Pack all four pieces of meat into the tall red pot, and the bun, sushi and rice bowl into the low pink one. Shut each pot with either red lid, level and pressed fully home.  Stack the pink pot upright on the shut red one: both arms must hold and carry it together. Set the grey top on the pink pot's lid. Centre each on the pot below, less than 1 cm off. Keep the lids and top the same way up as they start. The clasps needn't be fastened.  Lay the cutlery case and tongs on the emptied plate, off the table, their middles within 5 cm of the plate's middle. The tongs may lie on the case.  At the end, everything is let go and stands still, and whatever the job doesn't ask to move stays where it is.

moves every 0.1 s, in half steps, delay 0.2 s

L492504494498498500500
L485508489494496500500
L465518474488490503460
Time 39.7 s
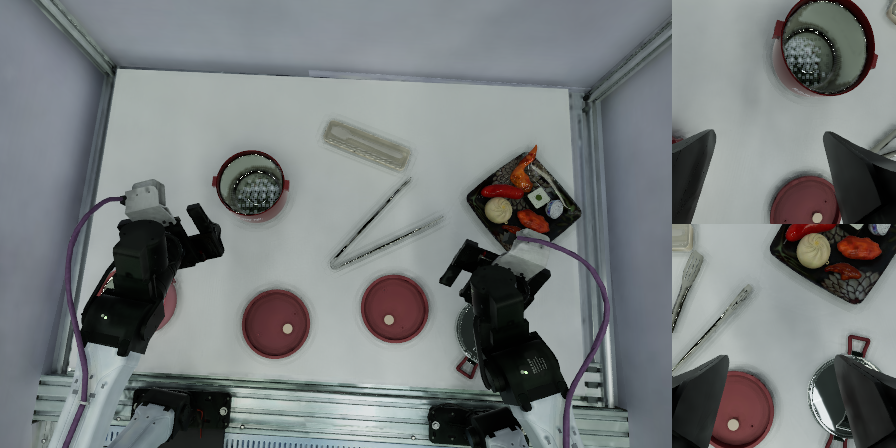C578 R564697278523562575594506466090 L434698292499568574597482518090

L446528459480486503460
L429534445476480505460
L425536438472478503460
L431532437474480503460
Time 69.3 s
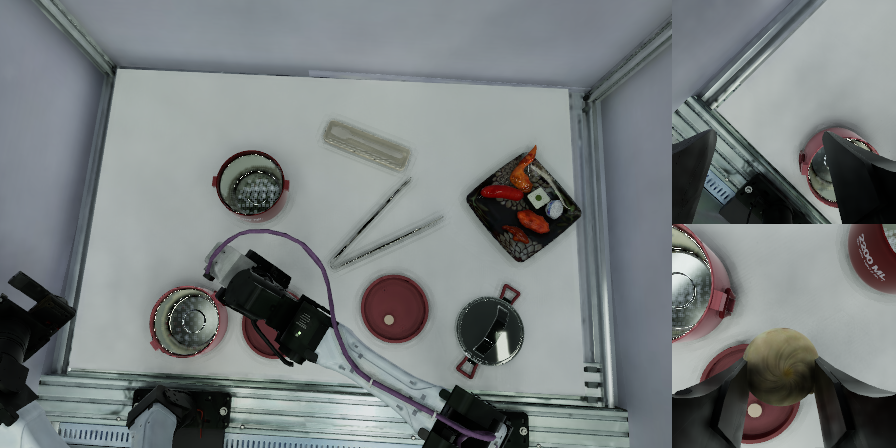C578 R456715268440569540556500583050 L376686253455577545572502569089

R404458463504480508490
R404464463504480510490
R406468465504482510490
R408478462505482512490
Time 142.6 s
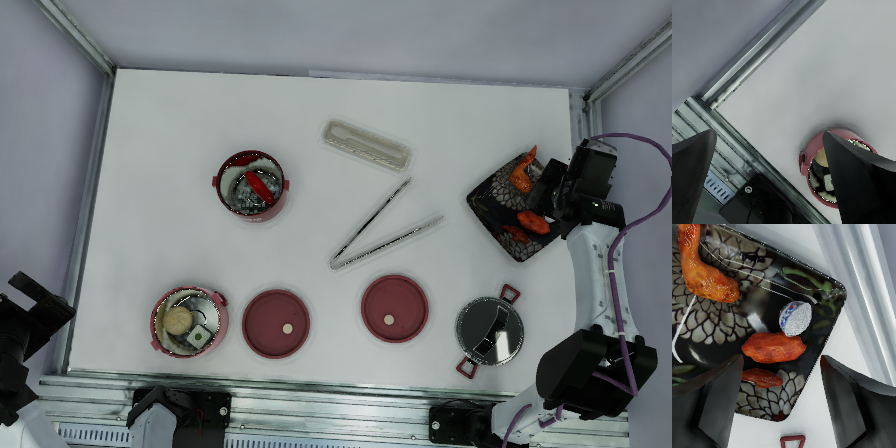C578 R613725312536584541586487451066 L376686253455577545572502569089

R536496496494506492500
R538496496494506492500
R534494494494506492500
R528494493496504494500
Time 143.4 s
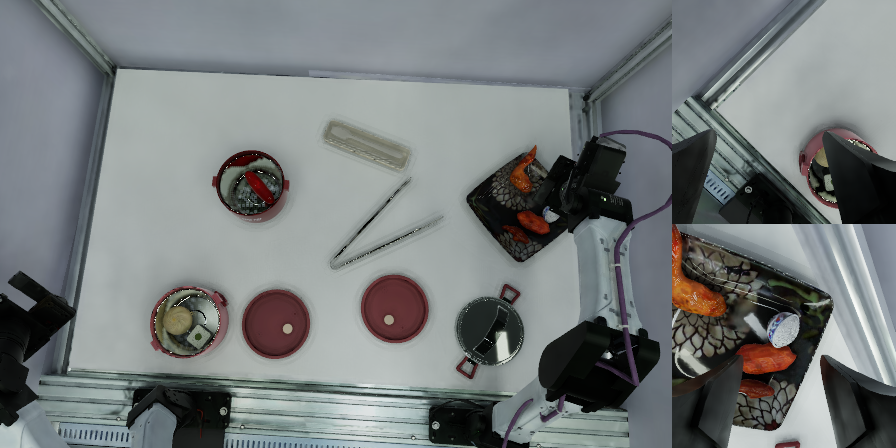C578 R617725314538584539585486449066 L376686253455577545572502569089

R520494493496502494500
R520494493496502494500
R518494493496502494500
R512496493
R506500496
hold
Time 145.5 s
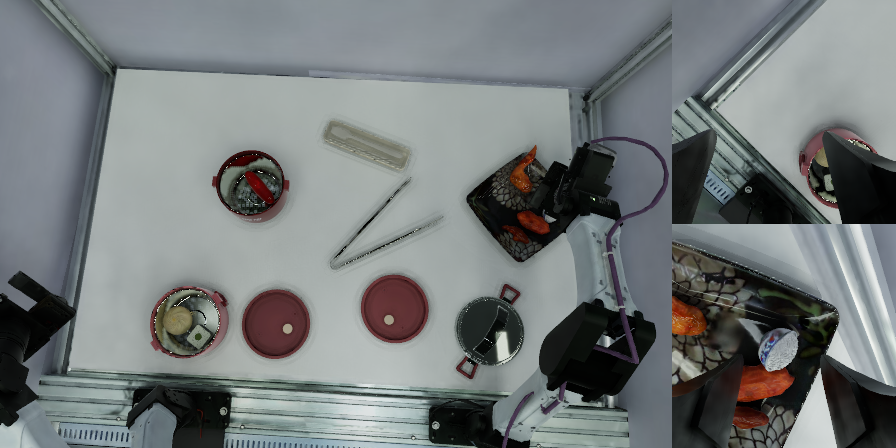C578 R620736314540584536584482448066 L376686253455577545572502569089

R496532502
R496532500
R496532498
R498532496
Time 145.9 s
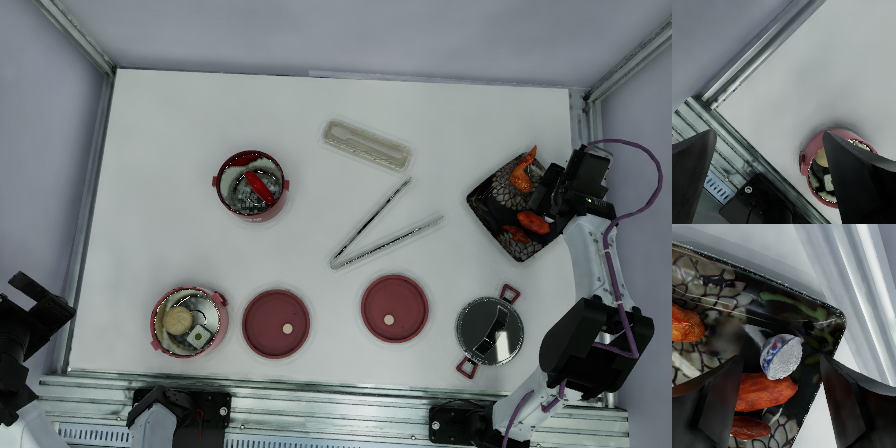C578 R620739314540584536584482448066 L376686253455577545572502569089

R496524498
R496520498
R496516498
R496516498
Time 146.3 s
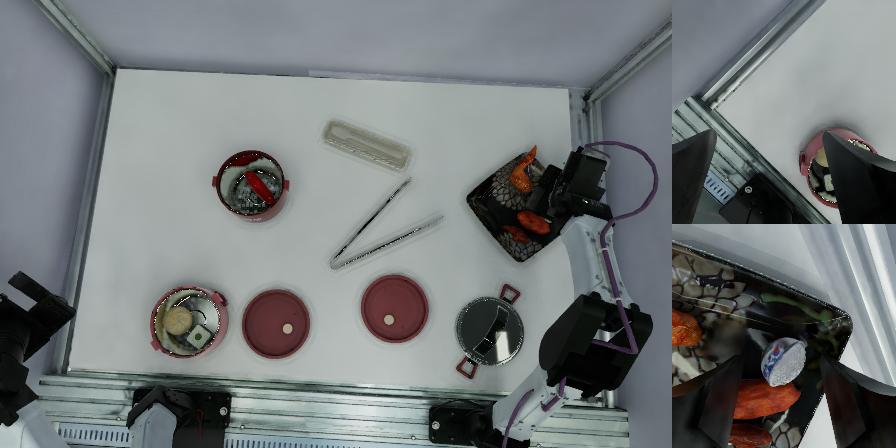C578 R620741314540584537584482448066 L376686253455577545572502569089

R494516496
R494516496
R494516496
R494516496
R494516496
R494516496
R496514496
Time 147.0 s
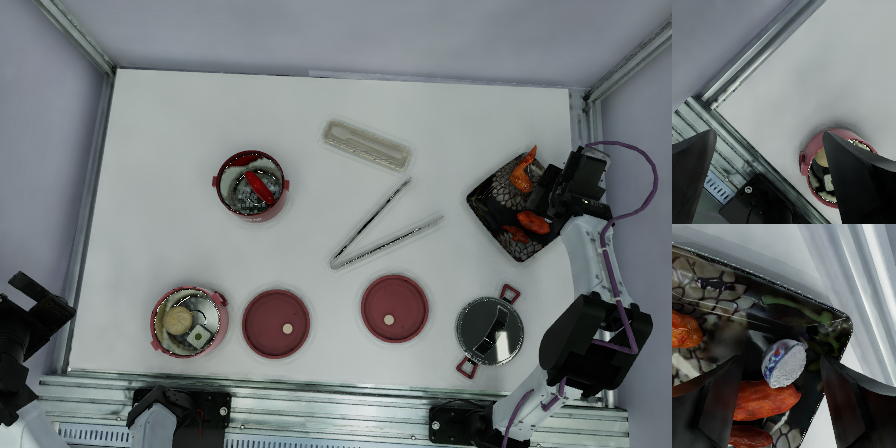C578 R620741315540584537584482448066 L376686253455577545572502569089

R498508498
hold
hold
hold
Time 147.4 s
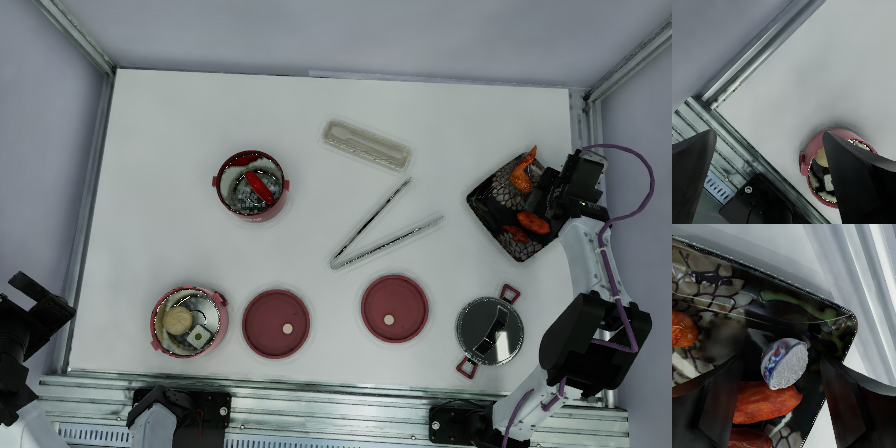C578 R620743314540584537584482448066 L376686253455577545572502569089

hold
hold
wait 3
R498500502500500500460
R498502502500500500460
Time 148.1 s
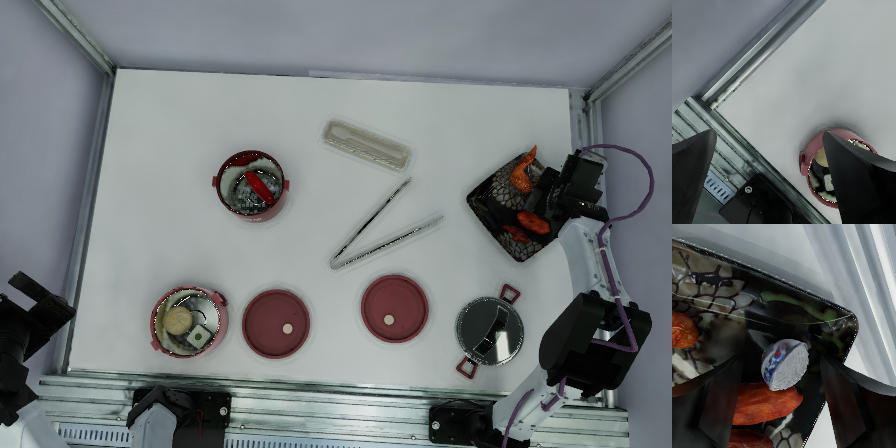C578 R620743314540584537584482448066 L376686253455577545572502569089

R498500500500498500460
R500500500500500500465
R502500500500500500465
R500502500500500500465
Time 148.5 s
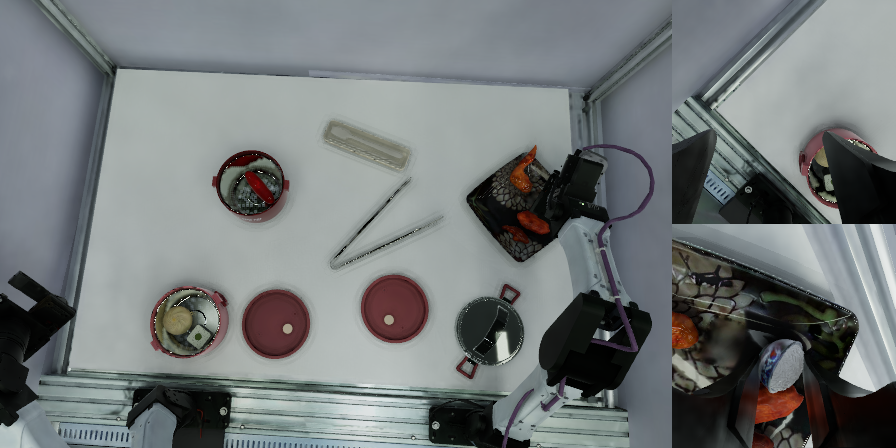C578 R620743314540584537583483448036 L376686253455577545572502569089

R500484500
R500466500
R498430500
R496392500
R468376494502492498490
R439372485506488496490
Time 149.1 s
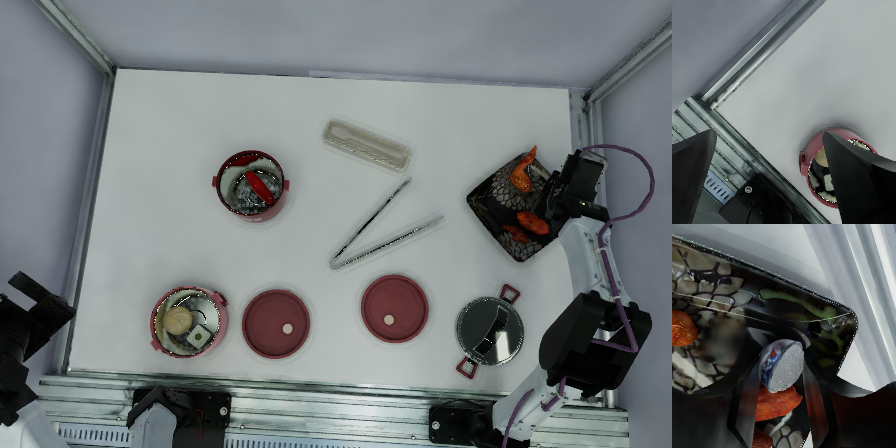C578 R620742313540585535584482448036 L376686253455577545572502569089

R411396472506482496490
R394422467506478496490
R396452463502478496490
R430472469500486498490
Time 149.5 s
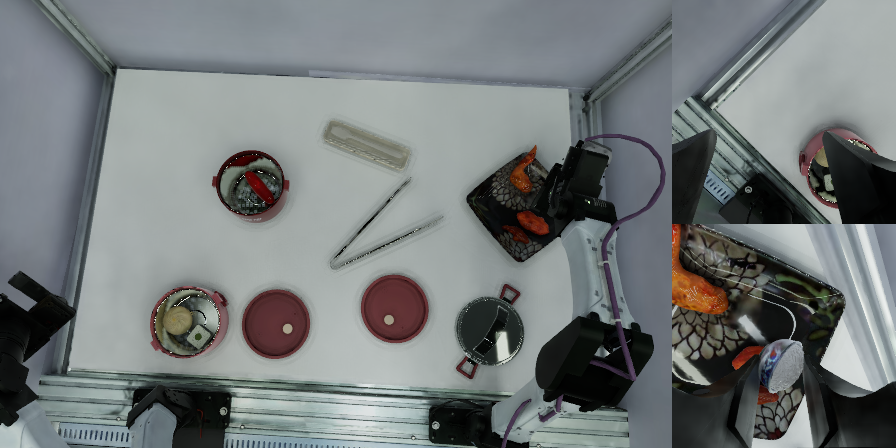C578 R612728313539583540586483452036 L376686253455577545572502569089

R437472475504488496490
R433466477508486496490
R417462474510482496490
R429454487514484495490
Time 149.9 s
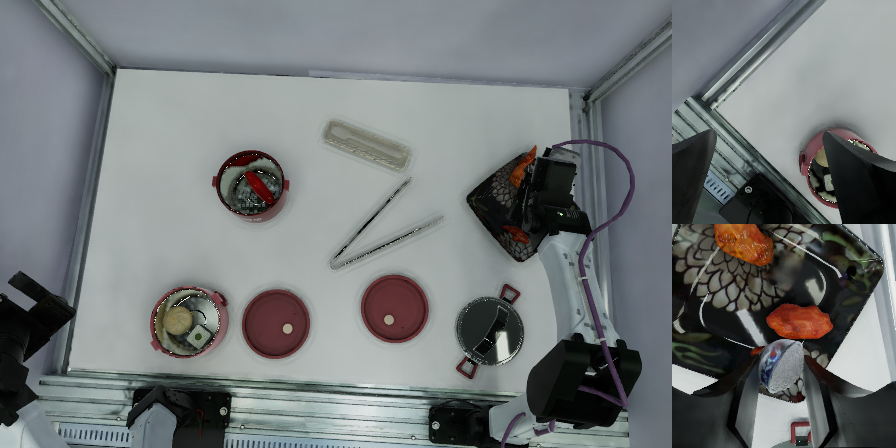C578 R599728307535584541590481461036 L376686253455577545572502569089

R430454493516484497490
R433460491514484497490
R421466482512482495490
R431466487512484497490
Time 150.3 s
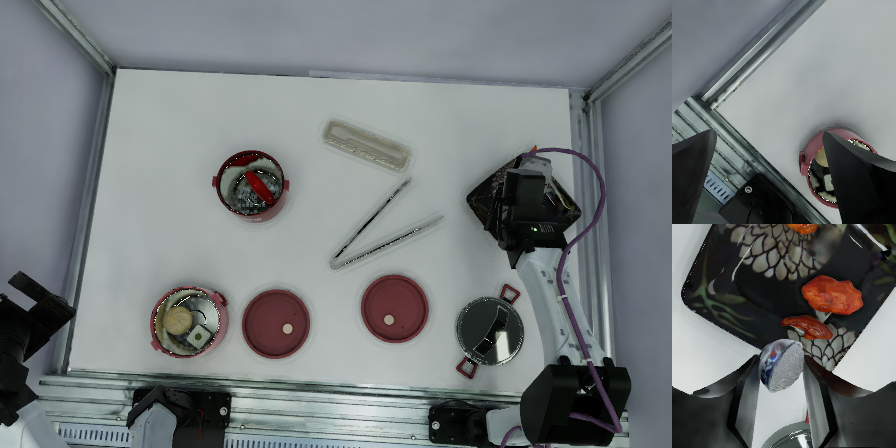C578 R587726304532583546593481469036 L376686253455577545572502569089

R429462487514482497490
R431462487514482497490
R421464482514480497490
R431466487512482497490
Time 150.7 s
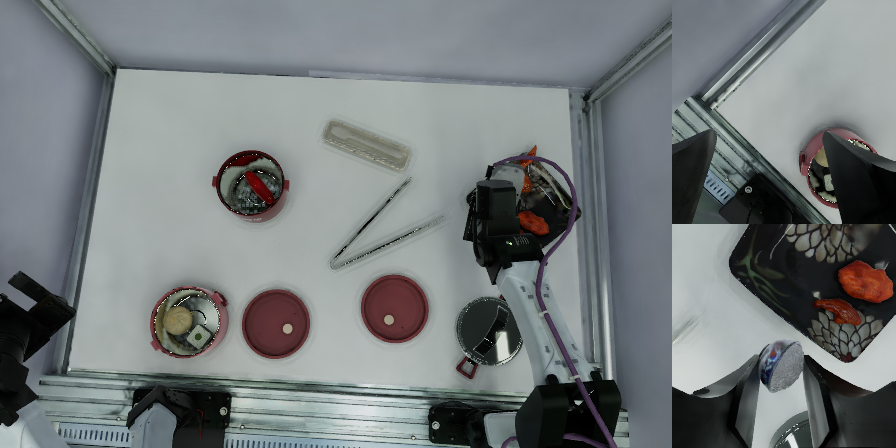C578 R576726300528582550596481478036 L376686253455577545572502569089

R429466487512482499490
R431468487512482499490
R419468480512480499490
R431468485512482499490
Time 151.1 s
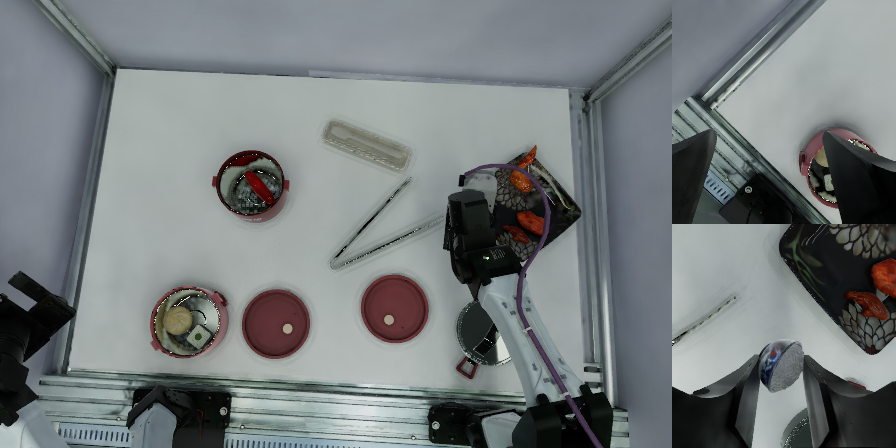C578 R565724297523581554597481488036 L376686253455577545572502569089

R431466485512482499490
R433468485512482499490
R421470480512478499490
R433470483512482501490
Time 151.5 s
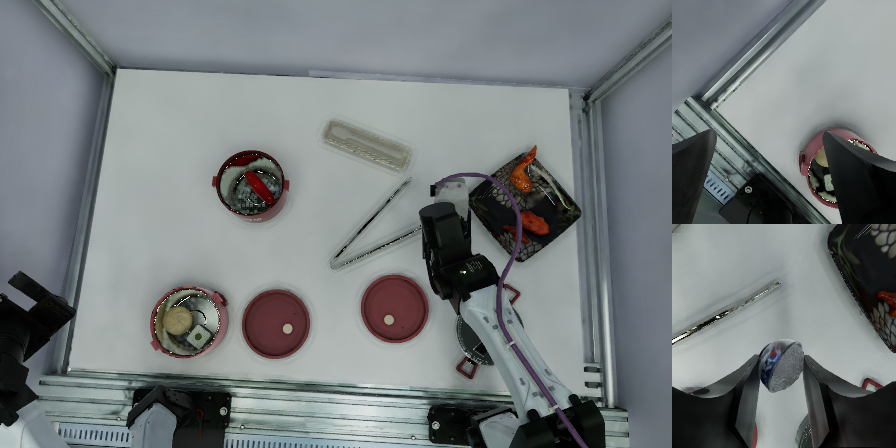C578 R553723294517580558598480499036 L376686253455577545572502569089

R431470483512482501490
R431468483512482503490
R419468480512480501490
R431468483512482503490
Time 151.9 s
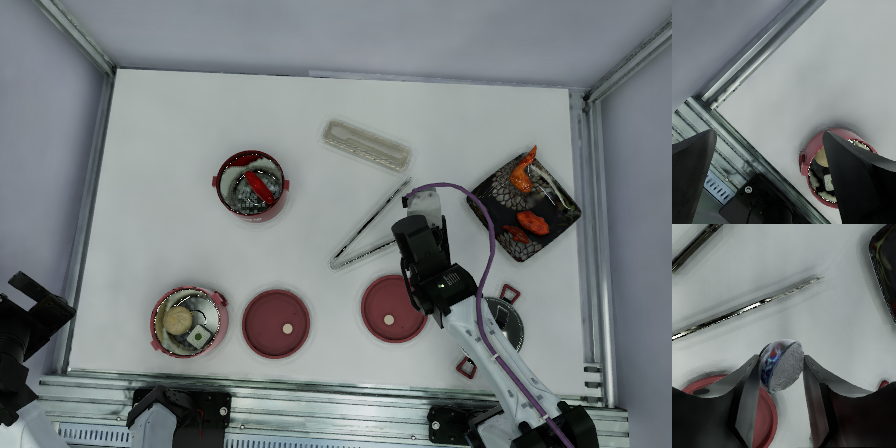C578 R542723291510579561598480509036 L376686253455577545572502569089

R429468483512482503490
R429466487512484503490
R417464484512482503490
R427466488512484503490
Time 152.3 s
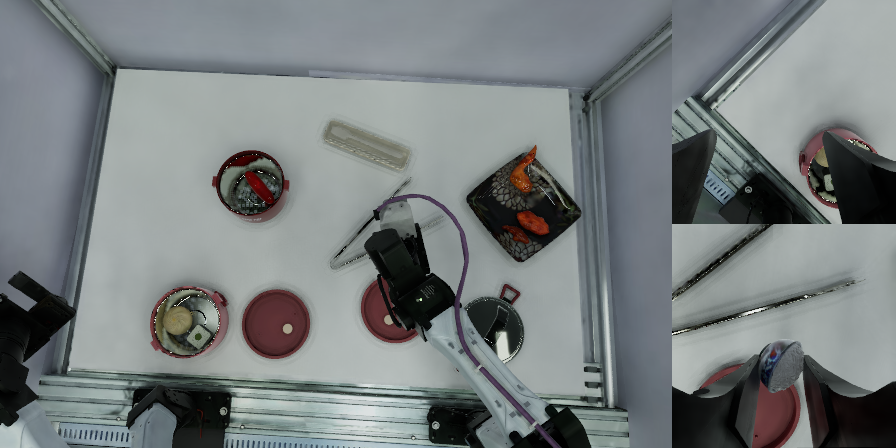C578 R531722287504578563596480520036 L376686253455577545572502569089

R424464492512484505490
R422464498512484505490
R406464495512482505490
R418468496512484505490
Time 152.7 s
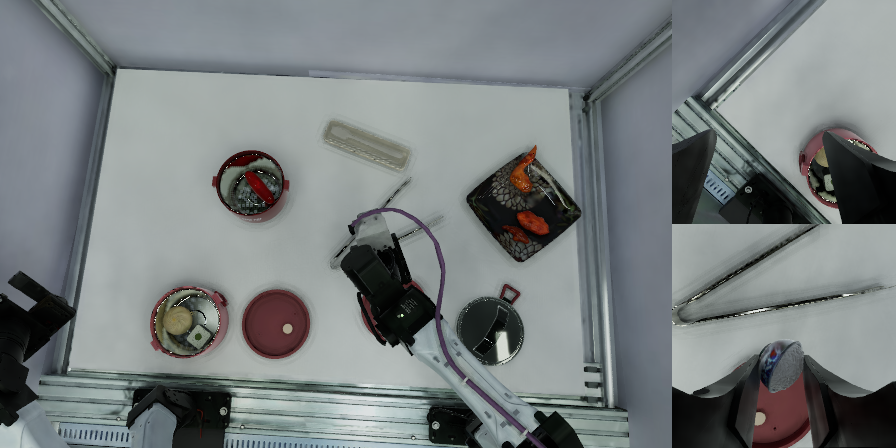C578 R521722282497577564594479529036 L376686253455577545572502569089

R418470494510486506490
R420470494510488506490
R406466493512484505490
R420470492510486506490
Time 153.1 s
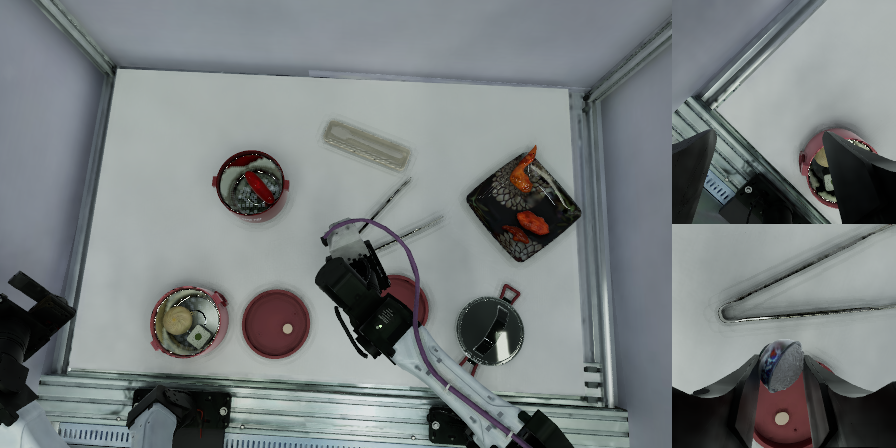C578 R510721279490575565591480537036 L376686253455577545572502569089

R421470490508486506490
R420468492510488506490
R403466489510486508490
R419470488508488506490
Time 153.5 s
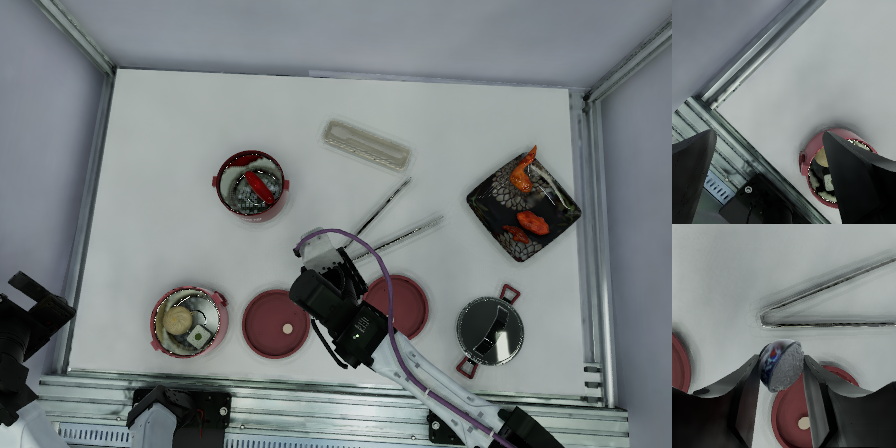C578 R498720276484574566588480544036 L376686253455577545572502569089

R421472484508490506490
R421470488508490506490
R409466484508490506490
R425470484506490504490
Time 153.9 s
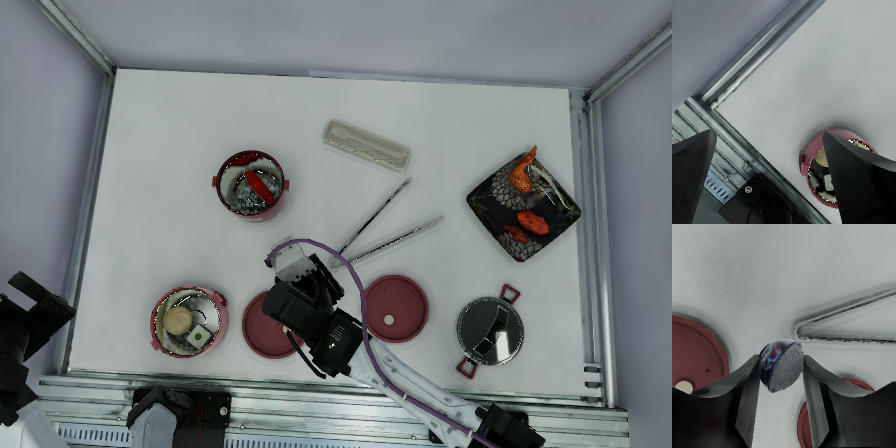C578 R487719273478572566585480550036 L376686253455577545572502569089

R427470480506490504490
R431470481506492502490
R417466480506492502490
R431470481504492502490
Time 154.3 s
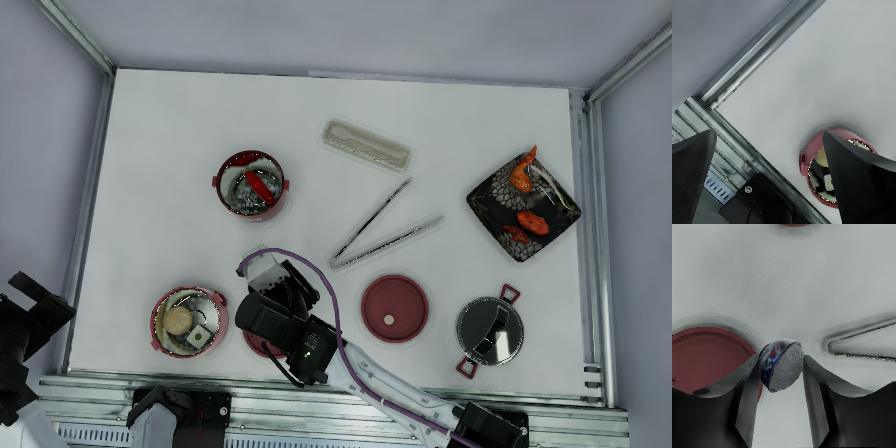C578 R474717271472570566582481554036 L376686253455577545572502569089

R435472477504492500490
R439470477504494500490
R421464476506492500490
R412464470506492502490
